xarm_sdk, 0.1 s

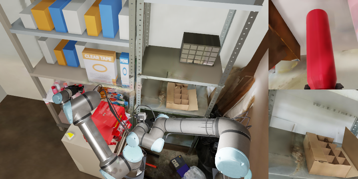R 266 216 240, 87 -30 -40, -16 -93 34, 76. L 573 875 81, 88 -17 -45, 19 98 0, 33. Camera -478 212 1297, 67 12 -74, 17 -98 0
right.set_servo_cartesian([266.5, 216.3, 240.2, 139.7, -58.5, 25.8])
right.set_gripper_position(736)
left.set_servo_cartesian([572.5, 874.9, 81.5, 179.7, 63.2, 168.9])
left.set_gripper_position(323)

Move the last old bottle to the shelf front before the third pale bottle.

right.set_servo_cartesian([266.5, 216.4, 240.4, 139.8, -58.5, 25.8])
left.set_servo_cartesian([551.8, 882.9, 100.7, 178.6, 64.7, 168.3])
left.set_gripper_position(174)
